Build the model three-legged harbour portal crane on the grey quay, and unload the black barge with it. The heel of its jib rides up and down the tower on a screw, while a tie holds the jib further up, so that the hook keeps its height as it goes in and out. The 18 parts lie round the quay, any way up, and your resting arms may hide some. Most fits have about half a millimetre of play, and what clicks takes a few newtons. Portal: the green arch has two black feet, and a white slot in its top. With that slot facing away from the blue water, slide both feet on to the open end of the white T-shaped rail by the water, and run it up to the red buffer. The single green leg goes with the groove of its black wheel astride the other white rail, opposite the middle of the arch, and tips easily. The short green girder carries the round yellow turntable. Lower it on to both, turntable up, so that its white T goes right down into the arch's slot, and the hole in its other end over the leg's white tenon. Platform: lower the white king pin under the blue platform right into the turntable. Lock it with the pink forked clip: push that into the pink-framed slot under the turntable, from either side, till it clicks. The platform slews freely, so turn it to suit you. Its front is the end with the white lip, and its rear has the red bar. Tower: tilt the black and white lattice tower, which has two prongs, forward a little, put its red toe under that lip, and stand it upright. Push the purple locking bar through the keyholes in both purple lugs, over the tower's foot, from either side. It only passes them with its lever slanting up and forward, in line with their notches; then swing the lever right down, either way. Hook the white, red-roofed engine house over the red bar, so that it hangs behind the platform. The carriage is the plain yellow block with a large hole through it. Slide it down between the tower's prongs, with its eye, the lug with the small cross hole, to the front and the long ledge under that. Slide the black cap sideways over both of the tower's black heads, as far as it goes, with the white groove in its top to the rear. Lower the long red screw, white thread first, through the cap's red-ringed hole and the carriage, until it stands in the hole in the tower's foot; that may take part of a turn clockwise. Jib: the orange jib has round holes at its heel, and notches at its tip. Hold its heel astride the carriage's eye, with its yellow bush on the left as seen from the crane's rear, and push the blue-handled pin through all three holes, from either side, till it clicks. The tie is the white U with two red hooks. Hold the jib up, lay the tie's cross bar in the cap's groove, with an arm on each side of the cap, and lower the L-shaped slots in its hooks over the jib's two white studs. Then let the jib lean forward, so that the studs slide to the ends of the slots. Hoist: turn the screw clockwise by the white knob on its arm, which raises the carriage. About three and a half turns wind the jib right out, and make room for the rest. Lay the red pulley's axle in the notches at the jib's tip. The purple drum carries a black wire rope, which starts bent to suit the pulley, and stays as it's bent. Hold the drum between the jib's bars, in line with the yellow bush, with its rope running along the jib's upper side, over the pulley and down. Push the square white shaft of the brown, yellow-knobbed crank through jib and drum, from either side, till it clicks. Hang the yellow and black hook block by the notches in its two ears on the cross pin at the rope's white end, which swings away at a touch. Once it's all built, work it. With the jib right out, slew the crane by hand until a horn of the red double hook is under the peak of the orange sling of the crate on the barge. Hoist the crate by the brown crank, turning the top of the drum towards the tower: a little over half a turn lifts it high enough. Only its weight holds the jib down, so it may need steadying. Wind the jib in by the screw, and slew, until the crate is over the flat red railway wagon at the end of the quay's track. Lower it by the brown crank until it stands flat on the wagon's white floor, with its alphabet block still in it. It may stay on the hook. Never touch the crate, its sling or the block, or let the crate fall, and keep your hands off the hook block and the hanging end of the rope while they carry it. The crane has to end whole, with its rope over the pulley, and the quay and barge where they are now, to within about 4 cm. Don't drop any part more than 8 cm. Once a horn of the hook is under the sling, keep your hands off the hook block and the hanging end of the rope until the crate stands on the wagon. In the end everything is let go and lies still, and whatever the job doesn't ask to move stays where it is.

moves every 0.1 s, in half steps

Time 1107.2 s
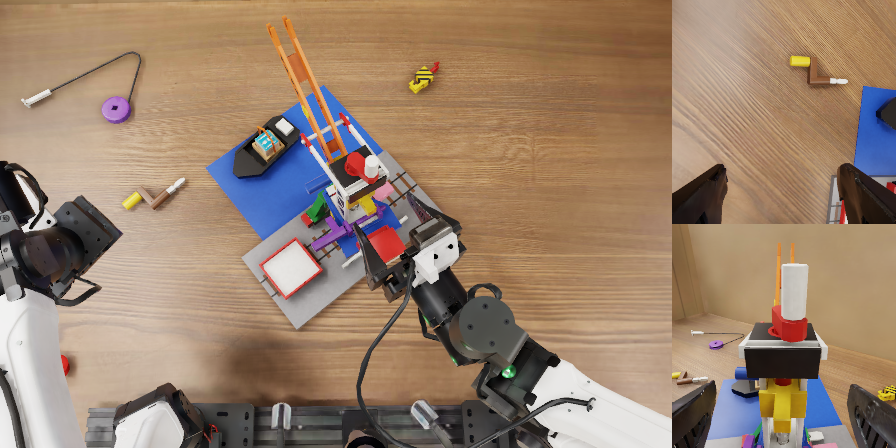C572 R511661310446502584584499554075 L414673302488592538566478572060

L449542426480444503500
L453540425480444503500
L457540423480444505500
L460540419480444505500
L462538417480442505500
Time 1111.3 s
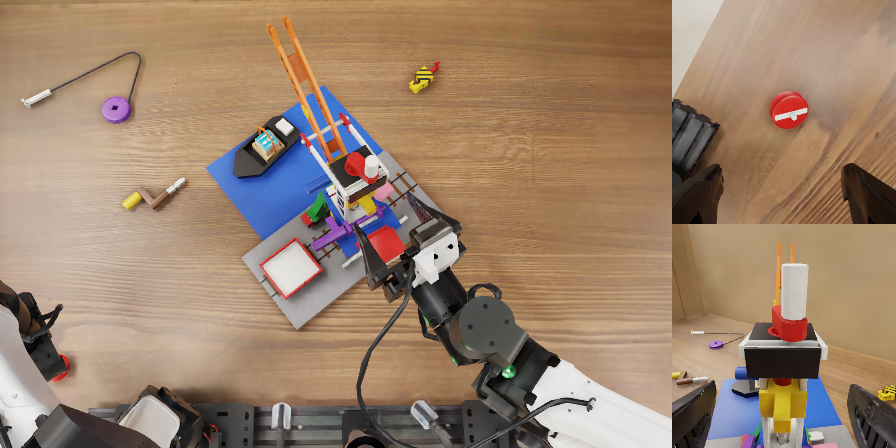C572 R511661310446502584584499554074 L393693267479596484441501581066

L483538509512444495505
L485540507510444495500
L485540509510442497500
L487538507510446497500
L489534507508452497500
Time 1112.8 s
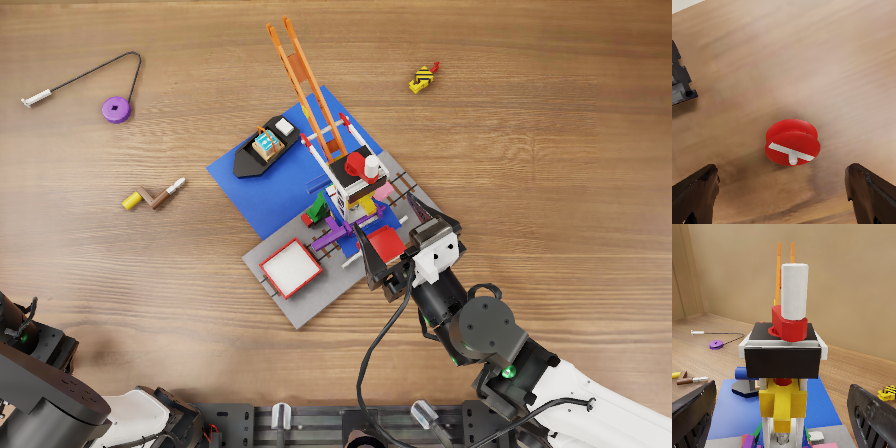C572 R511661310446502584584499554074 L390707265495597477405502530069

L493504512506496498500
L493504512506498500500
L493502514506498500500
L493502512
L495500508
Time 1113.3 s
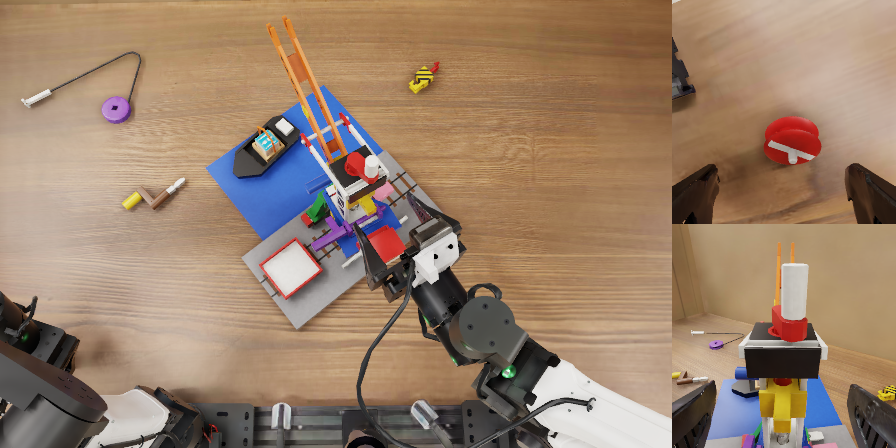C572 R511661310446502584584499554074 L390708266496597478404503529069

L493498508
L492496505
L494496504
L494496504
L498498502
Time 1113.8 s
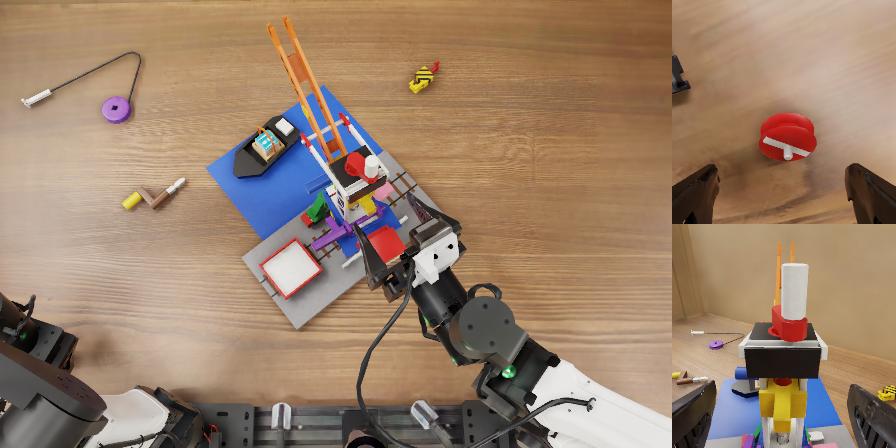C572 R511661310446502584584499554074 L389708266496598479404502529069

hold
hold
hold
L498516496502498500500
L494528494504498498500
L503530488
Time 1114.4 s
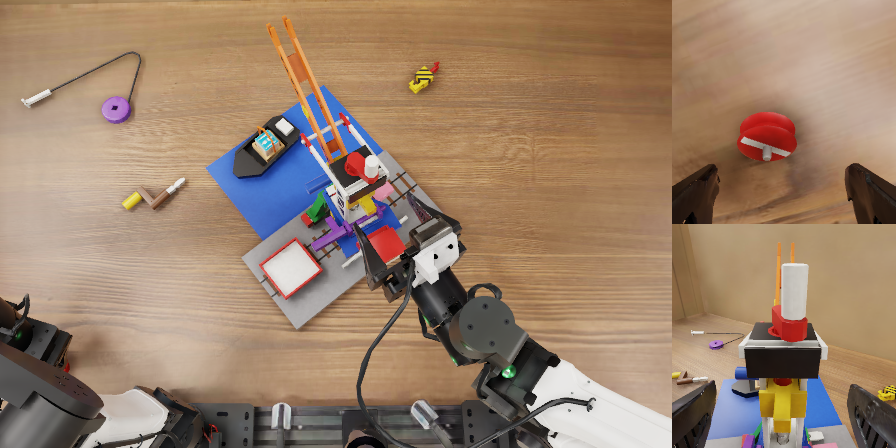C572 R511661310446502584584499554074 L386709267493598482404498527069

L517534483499500490500
L521536483497502490500
L523530484497502492500
L523528484497504492500
L521528483497504492500
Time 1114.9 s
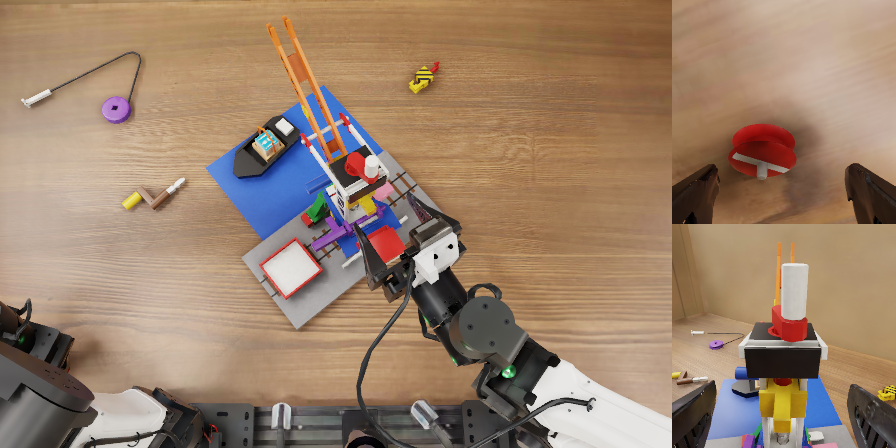C572 R511661310446502584584499554074 L386713267493598483403498525069

L521526483497504492500
L523528484495504492500
L521530483495504492500
L521528483495504492500
L523522482495504492500
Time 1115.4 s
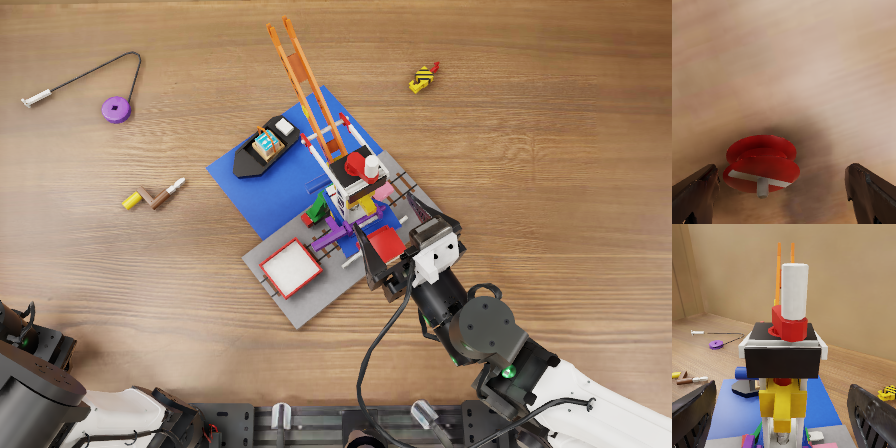C572 R511661310446502584584499554074 L385716266494598483403498525069

L523516484497504492500
L521514485496504494500
L521514485496504494500
L523514488496504494500
L517508489496504494500
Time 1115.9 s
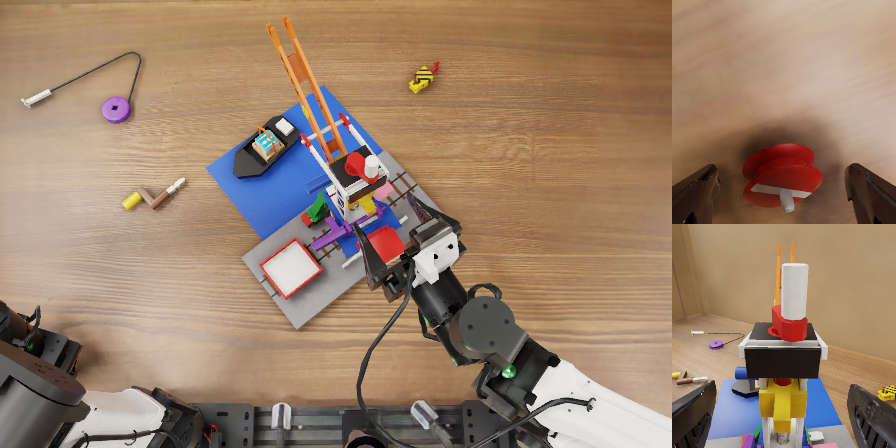C572 R511661310446502584584499554074 L388717265496598481404501526069

L508504495
L504502498
L504502498
hold
hold
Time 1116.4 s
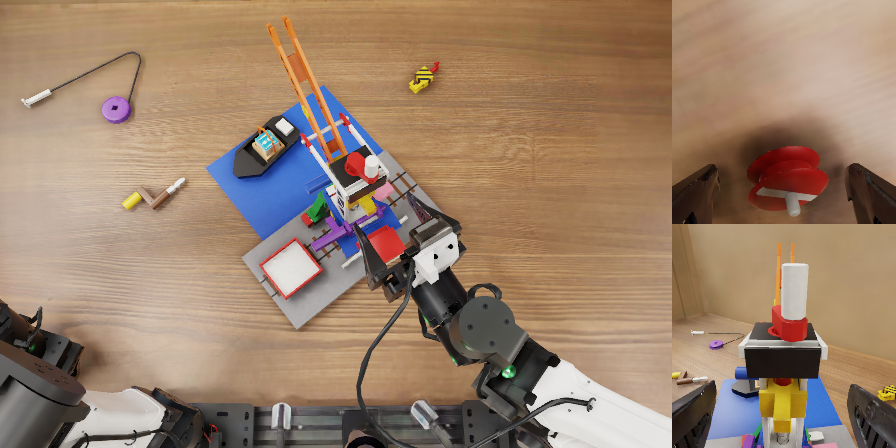C572 R511661310446502584584499554074 L388717264496598481404501527069

L502500498500498500460
L502500498500498500460
L500500500500500500460
L498500500500500500460
L500500500500500500460
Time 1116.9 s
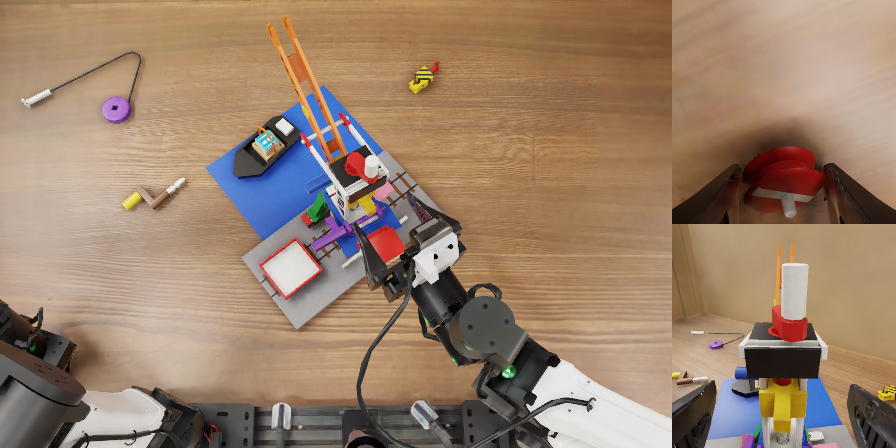C572 R511661310446502584584499554074 L388718264496598481404502527043

L500500500500500500460
L500482500
L502464498
L498448502
L481434511505500508490
